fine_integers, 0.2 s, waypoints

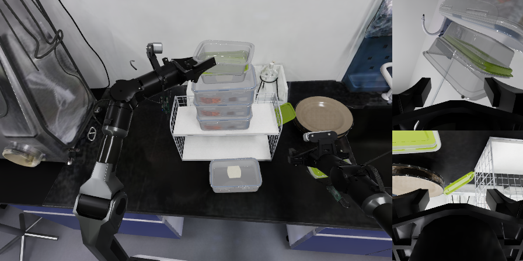R 407 -245 173, 74 11 -66, -15 99 -1, 86. L 473 89 493, 58 -81 0, 74 53 -43, 85. Camera 3 5 813, 59 18 -79, 12 -98 -13
40736,-24542,17298,-1719,22845,687,8580,47335,8937,49332,4208,16218,-10767,8512

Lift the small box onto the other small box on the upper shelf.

40749,-24521,17333,-1682,22850,741,8580,46324,10454,49586,4247,16247,-10907,8572
